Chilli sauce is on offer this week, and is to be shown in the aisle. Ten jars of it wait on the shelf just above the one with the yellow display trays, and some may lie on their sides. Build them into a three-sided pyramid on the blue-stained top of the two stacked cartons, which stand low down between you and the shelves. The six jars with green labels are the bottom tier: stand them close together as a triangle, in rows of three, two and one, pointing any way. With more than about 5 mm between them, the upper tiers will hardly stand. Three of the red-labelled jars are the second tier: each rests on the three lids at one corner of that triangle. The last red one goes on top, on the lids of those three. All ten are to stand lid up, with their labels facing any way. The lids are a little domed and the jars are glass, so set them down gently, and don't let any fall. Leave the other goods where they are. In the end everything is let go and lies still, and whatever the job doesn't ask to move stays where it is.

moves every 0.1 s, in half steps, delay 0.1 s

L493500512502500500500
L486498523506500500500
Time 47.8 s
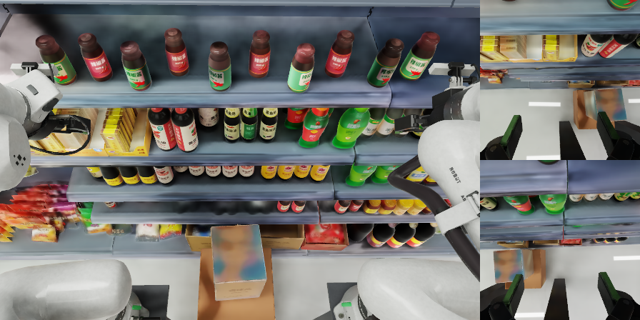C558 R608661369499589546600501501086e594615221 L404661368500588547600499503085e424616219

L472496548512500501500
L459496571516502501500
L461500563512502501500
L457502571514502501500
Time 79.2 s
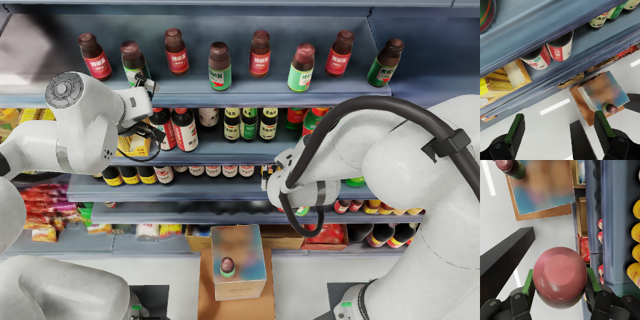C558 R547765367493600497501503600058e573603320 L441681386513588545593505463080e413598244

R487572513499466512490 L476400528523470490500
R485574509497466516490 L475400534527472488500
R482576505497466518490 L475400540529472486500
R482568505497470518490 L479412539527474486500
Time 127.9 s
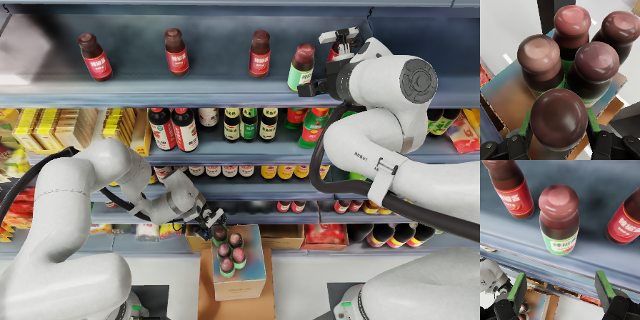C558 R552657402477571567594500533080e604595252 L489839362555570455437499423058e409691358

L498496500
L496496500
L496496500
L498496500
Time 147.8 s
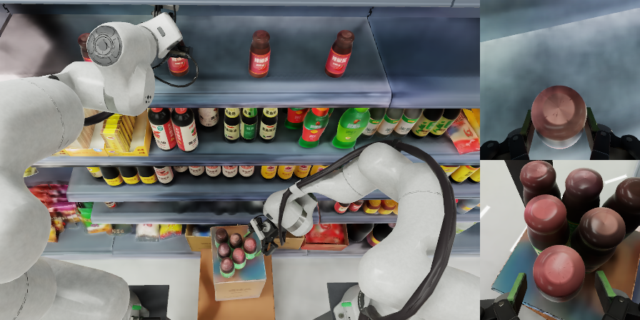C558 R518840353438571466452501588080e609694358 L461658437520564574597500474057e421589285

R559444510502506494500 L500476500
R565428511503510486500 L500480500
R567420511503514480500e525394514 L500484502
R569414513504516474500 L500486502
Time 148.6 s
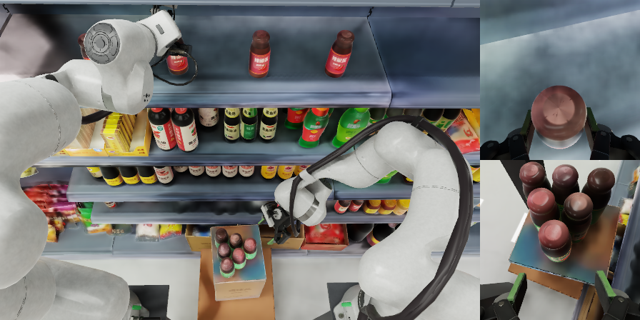C558 R532823360446580474464506593080e612671360 L461656436520564574597500474057e421589283

R553428510506512474500 L502492506
R555424514506514472500 L498498496
R559422516506516472500 L497500488
R563416519508518469500 L494502477
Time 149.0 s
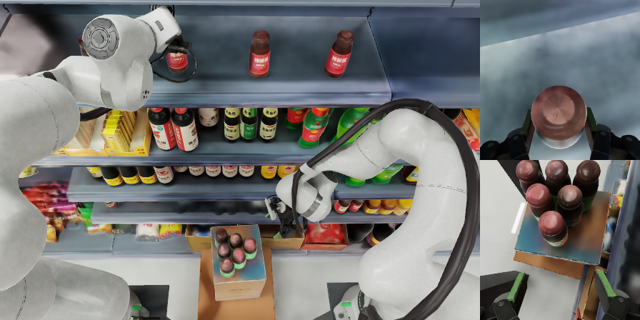C558 R538813364453586479472508596080e609657360 L461655436520564574597500474057e421589282

R557428514508514475500 L494502475
R559424514508516473500 L487504455
R561422517508518471500 L483506437
R567416521508522469500 L478506420
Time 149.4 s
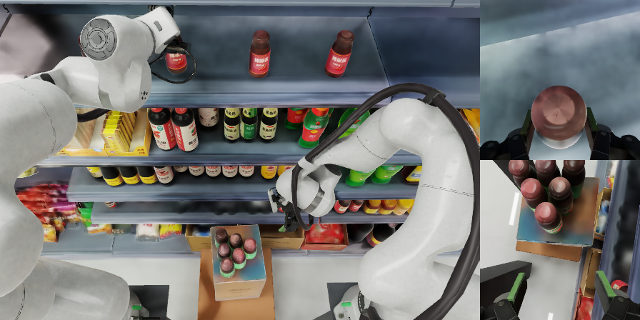C558 R543803367461591484481509598080e604643357 L461654433520564574597501474057e420589279

R555432516508516475500 L481506428
R551428516508518475500 L478504418
R549426516508520475500 L477504408
R553420518508522473500 L474506396
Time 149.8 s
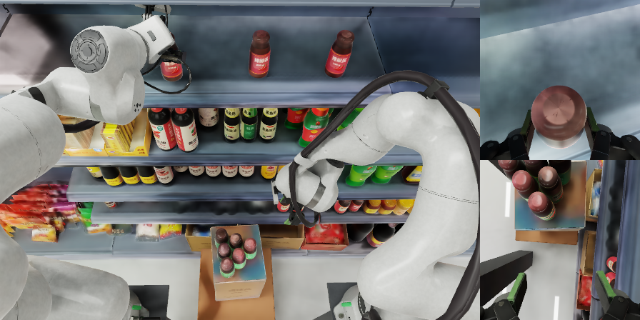C558 R549793371471595490492508599080e596630352 L458653424519564574597501474057e418590270

R545430513508518477500 L477506406
R539422511506520478500 L475504400
R533418509504522478500 L476504398
R535412509504526478500 L476504390
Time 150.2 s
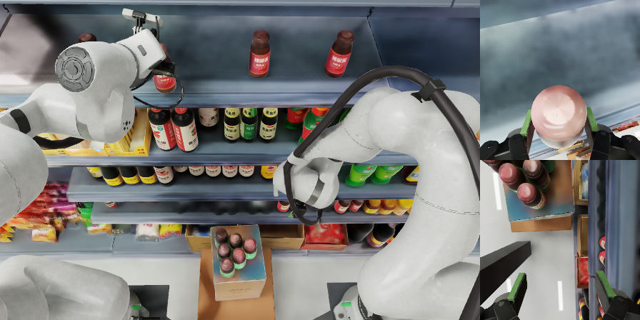C558 R553783374480598496503505600080e586619343 L454653412518565574597502475057e415593257

R530422506503522482500e446426414 L481504406
R520414501503524486500 L485518405496504500490
R518408495501528490500 L489532407492506501490
R522402496501532490500 L491544403490508503490
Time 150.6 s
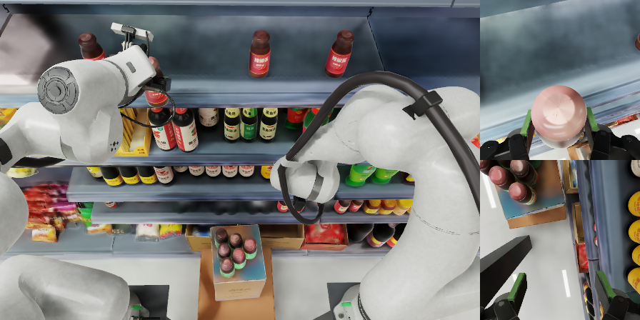C558 R554770377488599500519502598080e577608330 L451655398518568572597502474057e412599242

R521420494501524492500 L496536423492508501490
R517416491502524496500 L504550440490510505490
R517414487502526498500 L511566455485514511490
R521406488502530500500 L517584463479518514490
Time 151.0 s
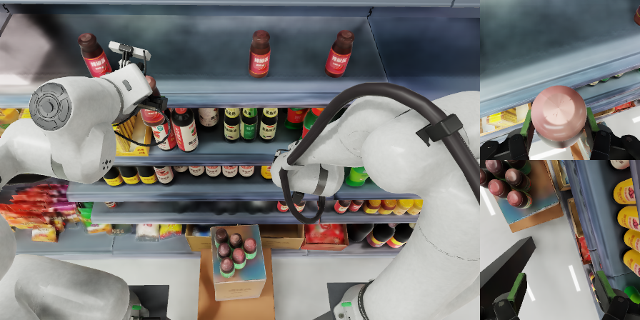C558 R553760378489599502531501595080e576601318 L450661390517572567596502473057e410602236

R521420488502524500500 L518574475481516513490
R521414488502524502500 L521578482481518513490
R523412488504526504500 L523584484479520514490
R525404488506528504500 L523596482477522516490
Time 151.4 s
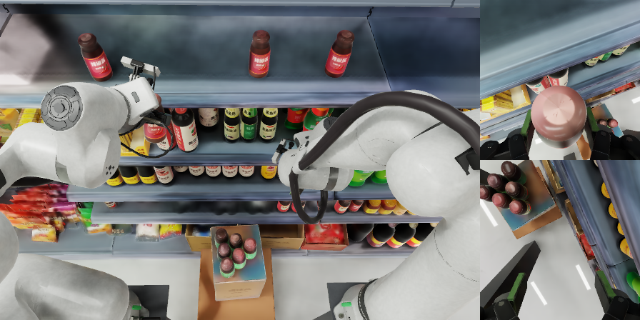C558 R553747378488599505544501590080e581595307 L451672386516580558594505467057e410601238

R523420488504524504500 L521582486481520513490
R525416488506524504500 L523586488481522513490
R527414490508526507500 L523590488481524513490
R533406494510528507500 L523600484479526512490
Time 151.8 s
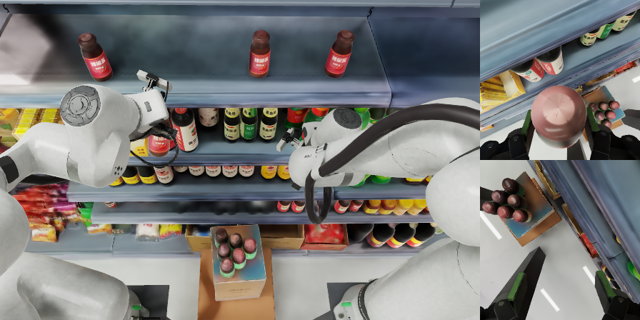C558 R553735378485598510555500583080e590591295 L453683383514587548591507460057e410598245

R536422495508522505500 L521586488481522511490
R542418497510524505500 L521588488481524511490
R542416499510526503500 L521590488481524511490
R544410503512528503500 L523596488481528511490
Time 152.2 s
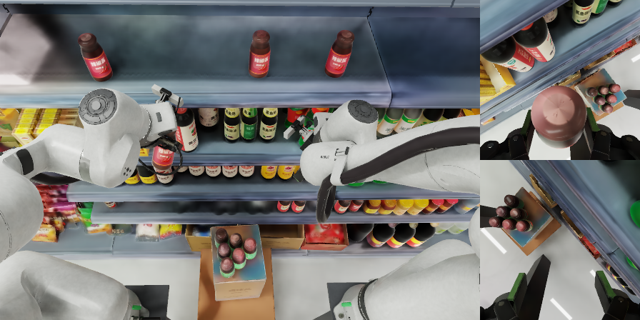C558 R555722379482597515566500575080e597589282 L455696380513592538587507452057e411594253

R540426501512522501500 L521582492485524509490
R544424503514522501500 L521586494485524507490
R546424505514524501500 L522588498487526507490
R550416508514528501500 L524596498487530507490
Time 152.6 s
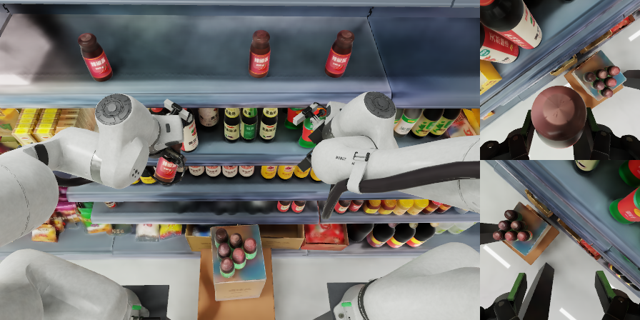C558 R557710380480595523574500567080e602590269 L457708376511596527582506443057e413591263

R548430508512524499500 L522582502490526505490
R549430510514524499500 L524588502490526505490
R551428512516526499500 L524592502492528505490
R553424516518528501500 L524600500490530505490
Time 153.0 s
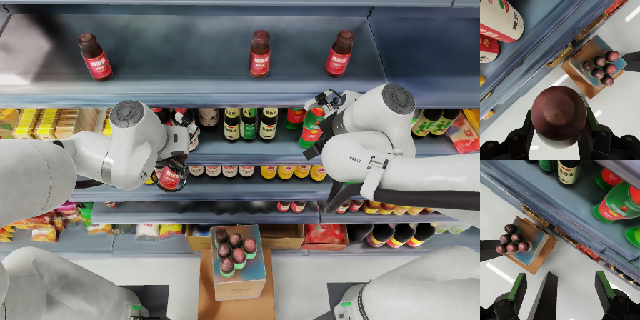C558 R560697382479593531582499557080e604593258 L458719374510598519575505434057e416590274

R551438512516522499500 L522588502492524503490
R551438514516524499500 L522592504494526504490
R553438516518524499500 L522596506494528504490
R554432522520528500500 L522604502494530504490
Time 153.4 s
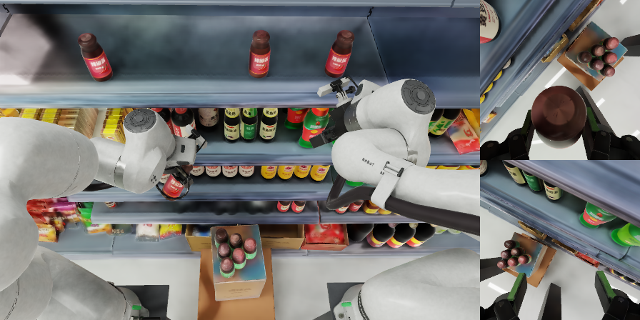C558 R563686384479589541588499547080e605596249 L461731372509599513567504426057e422590287

R551446518516522497500 L518590503496526504490
R551446522518522497500 L516594505498526502490
R550444528520524500500 L514598505500530502490
R554440534524526500500 L514606503500532502490
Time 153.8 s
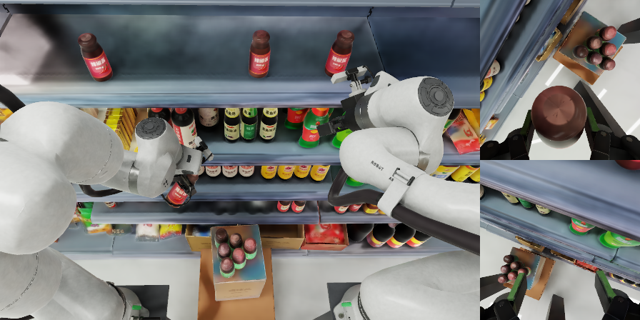C558 R567676387480585550593499538080e604600242 L463743371509599508558501419057e429592299

R548448534522522500500 L512592503500528502490
R547450536524522500500 L512598503502530500490
R547450540526522502500 L508600505504532498490
R549446544528524502500 L504608502504536496490
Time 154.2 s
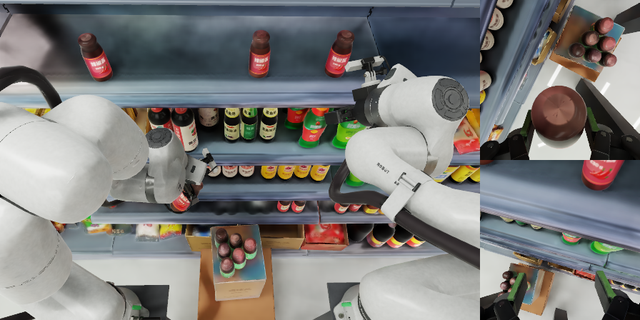C558 R570667390482578560596500529080e602602238 L465755370511599506547500411057e435598312

R543460537522520502500 L500592502504530498490
R540464553522520502500 L502592498504530494490
R537464571524520502500 L506592496507532488490
R536464585526520502500 L511592493507534486490
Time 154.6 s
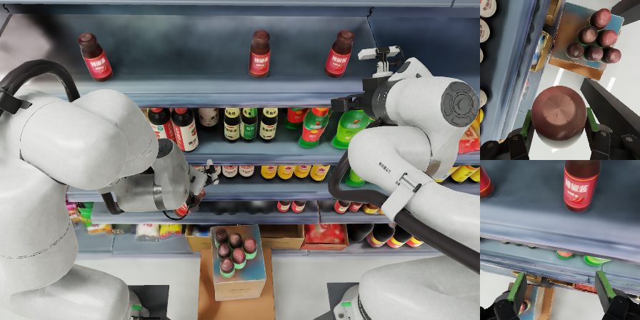C558 R574659395484570570598501521080e600601238 L466767370514599504533500406057e433606326

R528482602518516499500 L513594487505536480490
R519498616510512499500 L517594481504540476490
R514508609504508496500 L519578481504534476490
R510514603502506496500 L528576474504534470490
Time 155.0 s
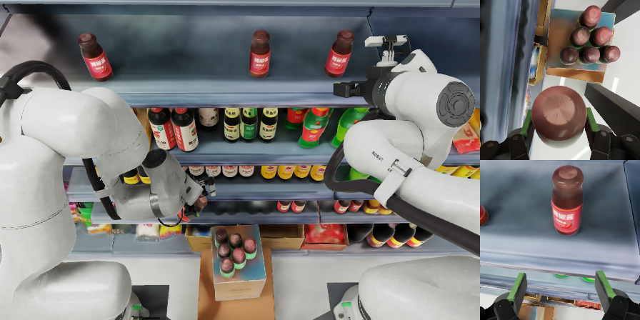C558 R575657406487565575599502516080e597597247 L467780367525597501515497401057e419619342

R509514593502504494500 L541574467503536464490
R513512571502504494500 L553572456501540458490
R516508553502504494500 L564570449501538454490
R517504537502504494500 L574566443499536454490
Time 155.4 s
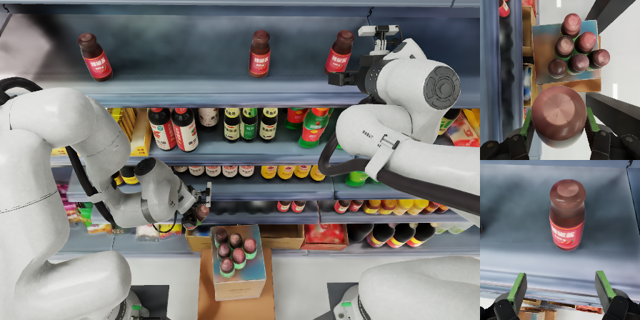C558 R574658413487565575599502515080e596593256 L472789362541591493495495400057e403635350

R518502529504504494500 L583562438497534454490
R518502525504504494500 L576548448497528462490
R520504524504504494500 L580544448499524464490
R516506521 L582540444499524464490
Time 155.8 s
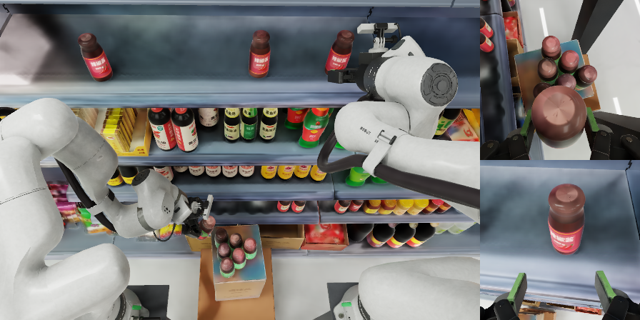C558 R575658414488564576599501514080e595593258 L479796355554583486483494402057e391650353

R511504517 L585538440499524466490
R505502510 L568528453498518472490
R502500504 L563524459500514476490
L559520462500512478490
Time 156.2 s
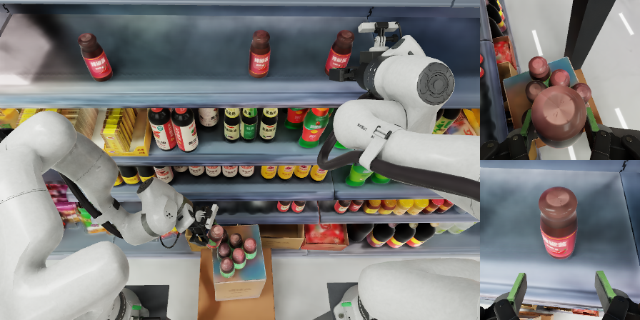C558 R576659417490564576599500513080e593592260 L487801349562576479473495404057e386663354

R500496496 L557516462500512478490
R500498496 L553514462500512480490
R500498496 L547510465499510482490
R500498496 L540506471499508484490
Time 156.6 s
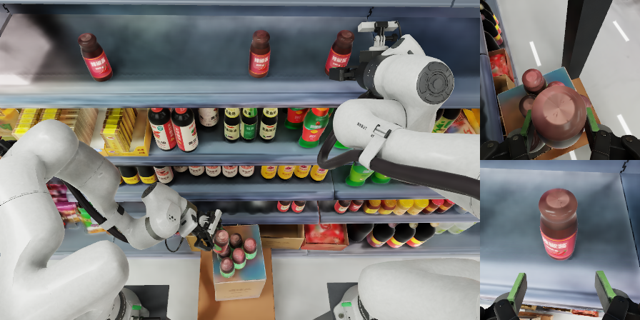C558 R576658417490564576599500513080e593592260 L492804346566571475468496405057e384671353

R500498496 L536504473501508486490
R500498496 L534502474501508486490
R500498496 L534500472501508488490
R500498496 L534500472501506488490
